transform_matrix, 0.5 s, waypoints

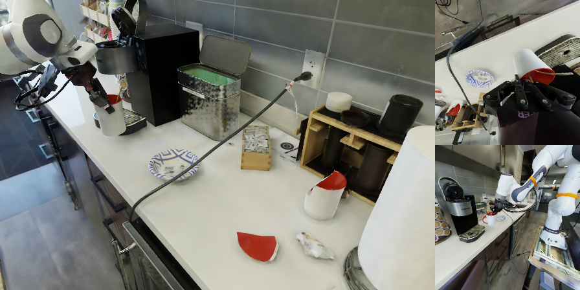R 485 238 164, 40 -6 -91, 29 95 7, 8. Camera 246 -586 547, 53 65 -54, 78 -62 1
matrix: -0.869 0.291 0.401 0.485 0.294 0.954 -0.055 0.238 -0.398 0.070 -0.915 0.164; gripper: 0.008

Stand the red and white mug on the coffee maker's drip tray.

matrix: -0.903 0.128 0.410 0.506 0.145 0.989 0.012 0.316 -0.404 0.071 -0.912 0.169; gripper: 0.000
